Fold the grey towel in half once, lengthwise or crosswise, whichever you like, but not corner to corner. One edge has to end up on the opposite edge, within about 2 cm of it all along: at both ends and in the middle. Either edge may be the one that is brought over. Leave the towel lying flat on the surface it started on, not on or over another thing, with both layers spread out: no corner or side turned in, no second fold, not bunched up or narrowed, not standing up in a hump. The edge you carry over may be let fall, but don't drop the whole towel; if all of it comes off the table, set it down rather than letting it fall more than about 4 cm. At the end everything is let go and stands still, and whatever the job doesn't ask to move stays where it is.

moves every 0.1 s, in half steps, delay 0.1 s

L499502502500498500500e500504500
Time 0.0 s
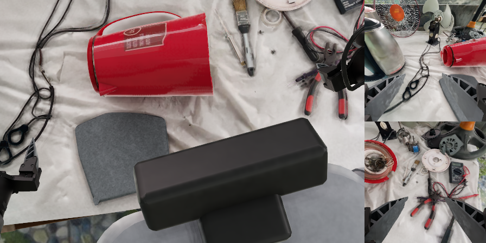C579 R572711323475583549587497549078e630596267 L426709283502558582600498499079e420617174

L499508504499492496500e502512501
L499518508497482490500e506524502
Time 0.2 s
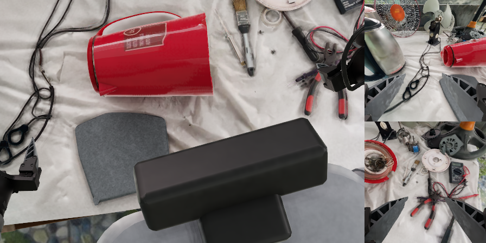C579 R572711323475583549587497549078e630596267 L426709283500558582600497502079e420618174

L502528513494476487500e509538505
L513536517491472482500e511548510
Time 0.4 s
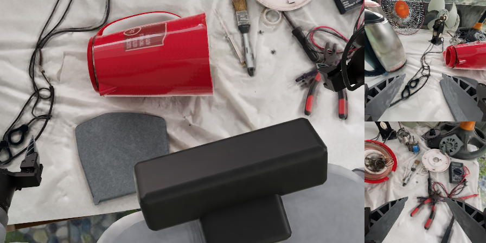C579 R572711323475583549587497549078e630596267 L426713284496560580599492511079e421621175

L524544521490468480500e512558515
L543550524487470476500e513566524
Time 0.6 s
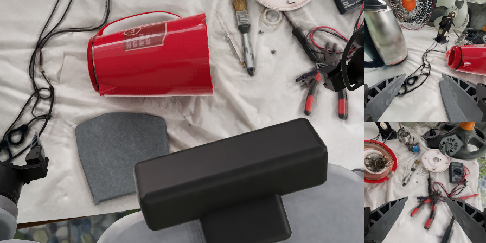C579 R572711323475583549587497549078e630596267 L427717286490564576596486524079e422627176

L565554525482474472500e512572532
L587554529478480471500e511576542
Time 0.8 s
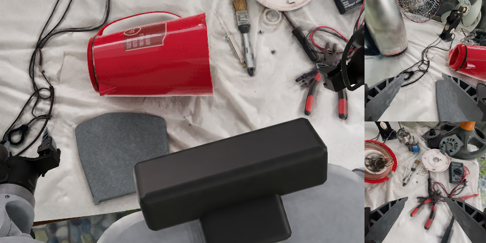C579 R572711323475583549587497549078e630596267 L431722287489569572593481533079e423632178

L610548530476488472500e511578553
L627538530475498474500e510574563
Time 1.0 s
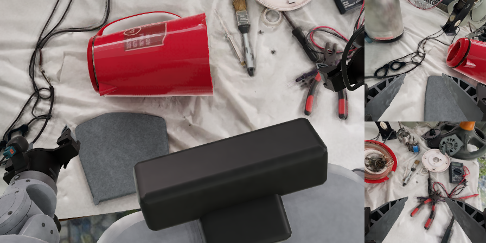C579 R572711323475583549587497549078e630596267 L444730289493579562586474543079e425641184

L641528528474506476500e506570572
L643516523473514480500e506564580
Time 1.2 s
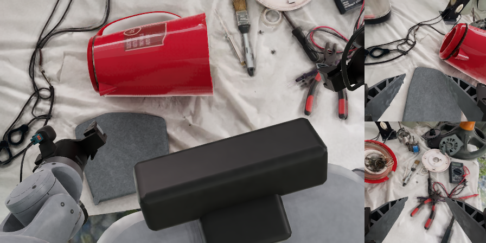C579 R572711323475583549587497549078e630596267 L455733290499584555585472545079e425647189

L639502515476524485500e504554586
L625494506477530492500e501544587
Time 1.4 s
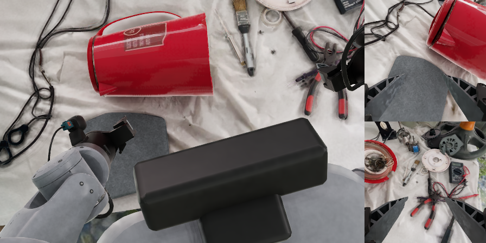C579 R572711323475583549587497549078e630596267 L469735291508589545585471543079e426653197

L607490497479534499500e501536587
L589486495484536503500e500526585
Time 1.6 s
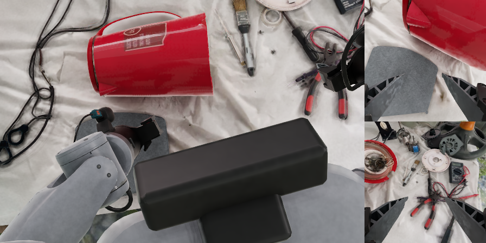C579 R572711323475583549587497549078e630596267 L481734290514592535589473536079e426657206

L568484492487534506500e498518578
L548486489488532509500e499512568
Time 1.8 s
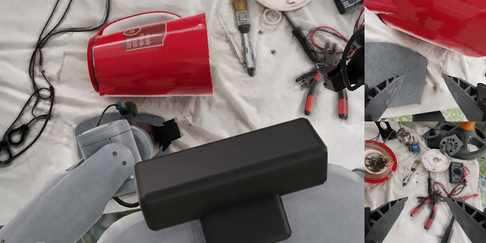C579 R572711323475583549587497549078e630596267 L490733288517595527594476526079e426660214

L534488493493528508500e499506557
L520492497497520508500e498502542
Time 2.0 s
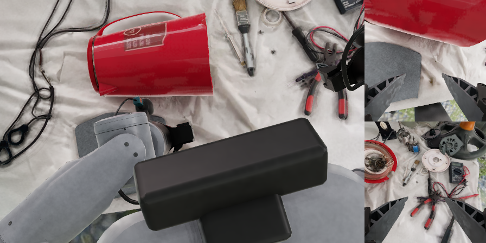C579 R572711323475583549587497549078e630596267 L495732287516596521597480514079e426661222

L510496497498512506500e498500525
L504498499e500500511
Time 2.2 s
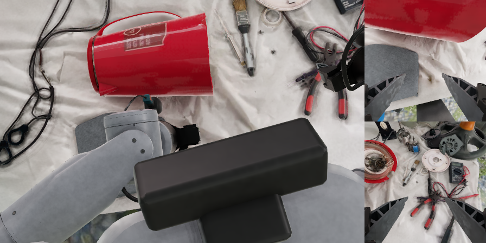C579 R572711323475583549587497549078e630596267 L496731286515597519598482510079e425661224

hold
hold
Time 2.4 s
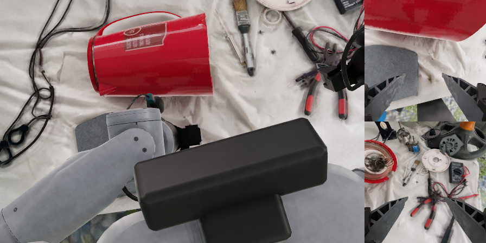C579 R572711323475583549587497549078e630596267 L496731286515597519598483509079e425661225

hold
hold
L496512501500500500460
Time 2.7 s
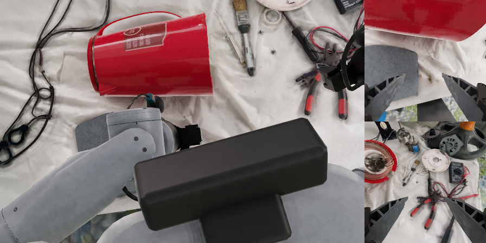C579 R572711323475583549587497549078e630596267 L496731286515597519598483509079e426661225

L491522501500500500460
L485528501500500500470
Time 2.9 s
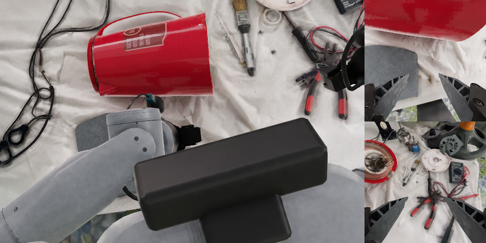C579 R572711323475583549587497549078e630596267 L496733287516597519598482509045e425661225

L485530499500498500488
L484530498
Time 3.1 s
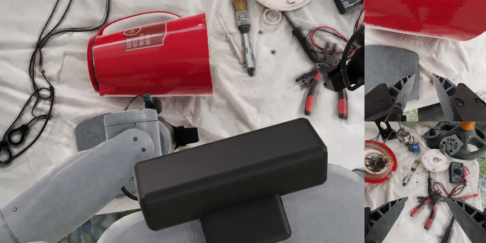C579 R572711323475583549587497549078e630596267 L495735287516597520598482509036e425661225

L486528497
L488520498
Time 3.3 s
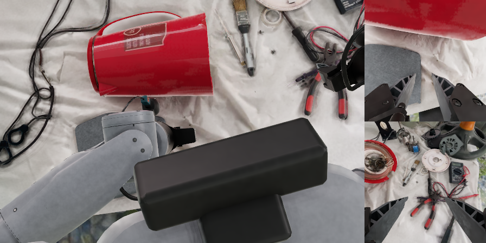C579 R572711323475583549587497549078e630596267 L494738287516597520598482510034e425660225

L494520498
L497526497
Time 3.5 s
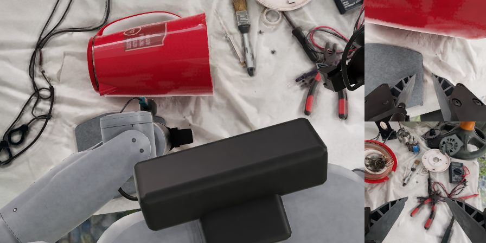C579 R572711323475583549587497549078e630596267 L493740287515597519598482510034e425660225

L499528497
L501522496
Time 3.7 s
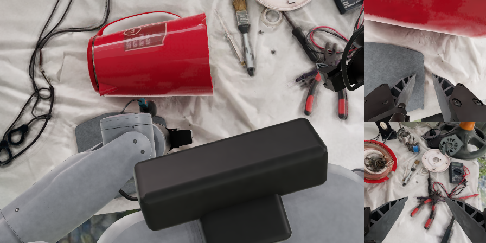C579 R572711323475583549587497549078e630596267 L492742287515597520598482510034e425661225

L501516498
L501508498500500500466
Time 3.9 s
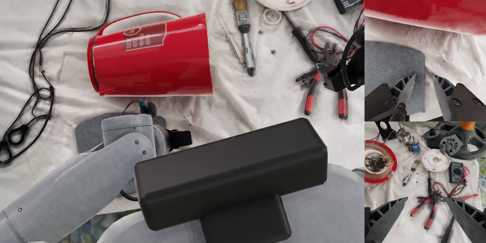C579 R572711323475583549587497549078e630596267 L492744287515597520598482510034e425661225

L501504496500500500466
L501502496498500499480
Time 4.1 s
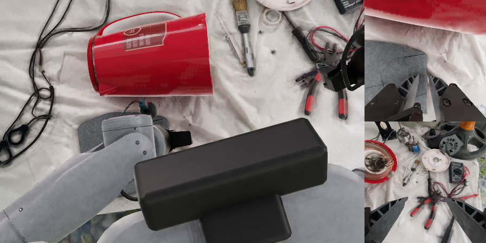C579 R572711323475583549587497549078e630596267 L492745287515597520598483510014e426661225

L501502498498500499491
L500500500500500500491
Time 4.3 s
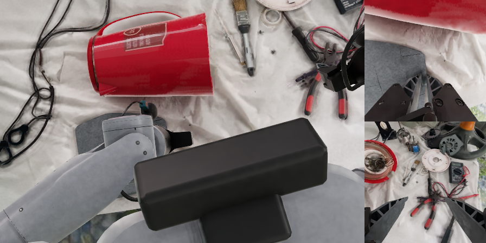C579 R572711323475583549587497549078e630596267 L493745287516597519598482510009e426661225

L500500500500500500491
L500488500504500499491
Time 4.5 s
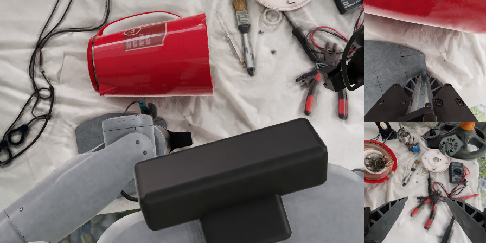C579 R572711323475583549587497549078e630596267 L493745287516597519598482510009e425661225

L500476500510498497491
L501472498510498497491
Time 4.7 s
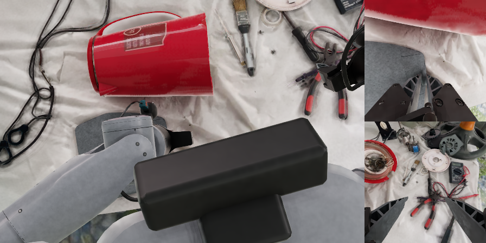C579 R572711323475583549587497549078e630596267 L493742288516596523598481510009e424660224

L499472496510498497492
L501476498508498496492
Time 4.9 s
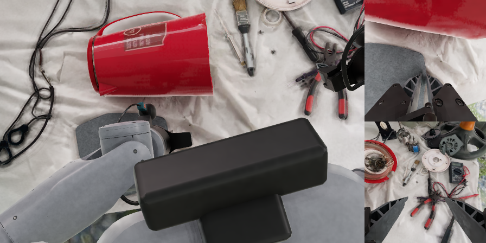C579 R572711323475583549587497549078e630596267 L493739288517595527597480510009e423659222

L494480494505498498491
L489476496507498498491
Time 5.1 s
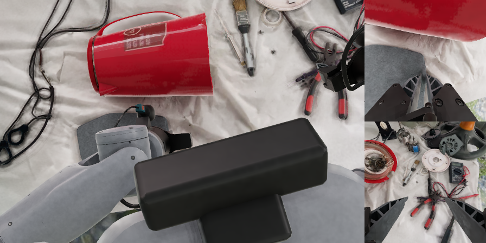C579 R572711323475583549587497549078e630596267 L492737287518594529597479510009e421658221

L487474493505498498491
L487474493505496498491
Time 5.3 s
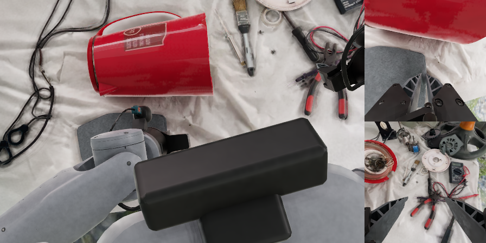C579 R572711323475583549587497549078e630596267 L491735287518593531597478510009e420656219

L487474495505496498491
L491480495504498499491
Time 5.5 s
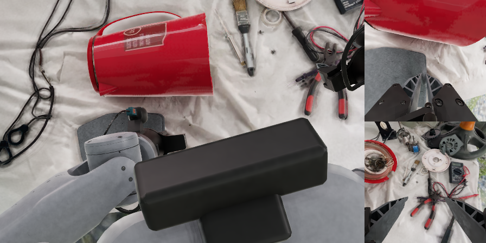C579 R572711323475583549587497549078e630596267 L490732287518593533597477512009e418654218

L495490496
L499498497
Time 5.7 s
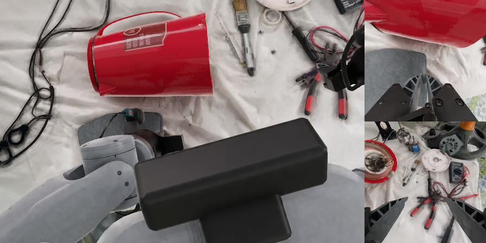C579 R572711323475583549587497549078e630596267 L489731287518592534597477512009e417654217

hold
hold
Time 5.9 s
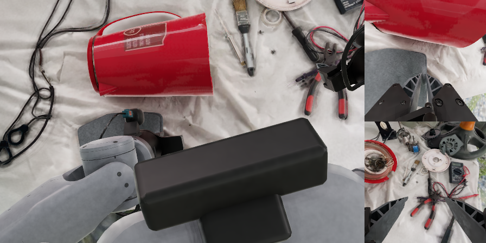C579 R572711323475583549587497549078e630596267 L489731286518592534597477512009e417653217

hold
L491492497501498498491
L481484493503496497491
L477482492505494498491
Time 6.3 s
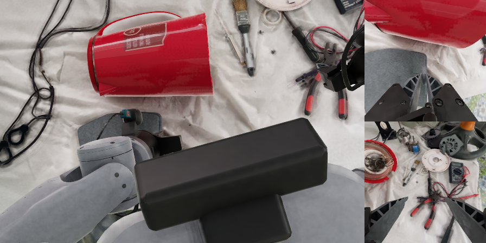C579 R572711323475583549587497549078e630596267 L488729286519592536596475513009e415651216

L478482490505494498492
L480482491
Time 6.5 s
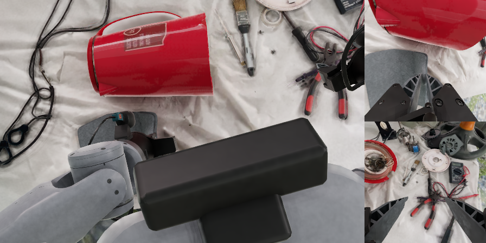C579 R572711323475583549587497549078e630596267 L486727285519591538595474515009e413649214

L477482492503496499491
L485486495
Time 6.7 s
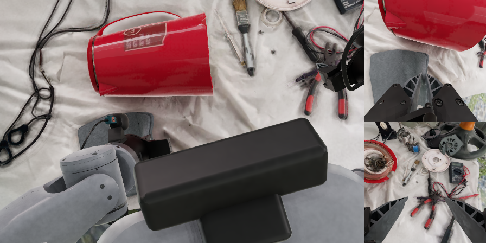C579 R572711323475583549587497549078e630596267 L484726285519590539595474515009e412647213

L482492491501496498492
L477494492501496496492
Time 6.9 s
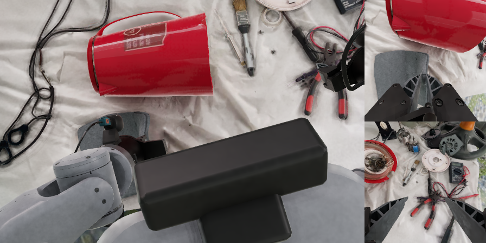C579 R572711323475583549587497549078e630596267 L482725284519590540595473516009e410644212

L472494490503496497491
L472494490503494497491
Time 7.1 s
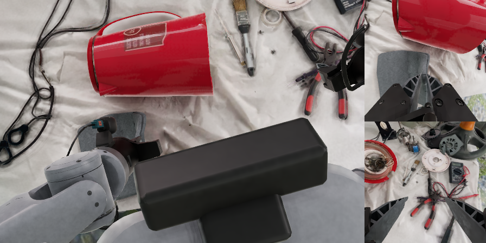C579 R572711323475583549587497549078e630596267 L479724284520589541594471518009e408641211

L470494487501494498491
L472494490501494498492
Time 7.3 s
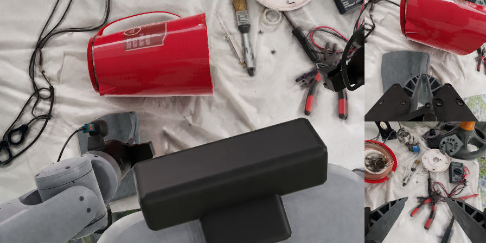C579 R572711323475583549587497549078e630596267 L477723283520588542593470520009e406638210

L475494491
L476498489501496498491
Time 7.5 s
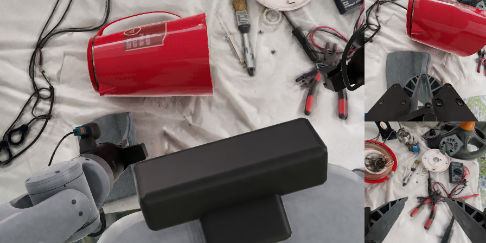C579 R572711323475583549587497549078e630596267 L474723282519588543593469521009e405635209

L474504491499494496491
L470508489499494496491
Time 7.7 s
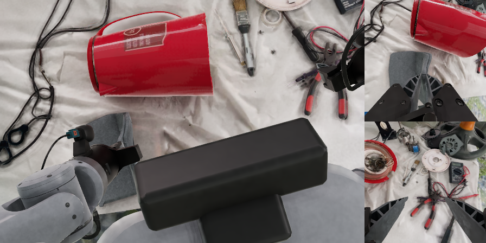C579 R572711323475583549587497549078e630596267 L472722281520588544592468523009e404632209

L468508489499494497491
L469508487499494497491
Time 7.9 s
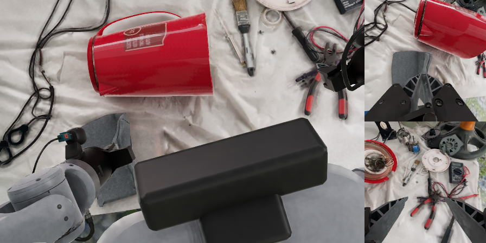C579 R572711323475583549587497549078e630596267 L469723280521587544590466525009e402628208

L472508490501494498491
L472512490499494497491
